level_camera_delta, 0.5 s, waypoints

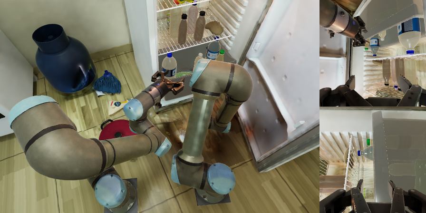R 238 846 763, 17 2 99, -1 100 -2, 52. L 63 668 595, 59 21 78, -80 0 60, 87. Camera 1187, -2 85 53, 100 2 0

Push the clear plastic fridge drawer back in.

R492497520501501500499 L500501499500500500501
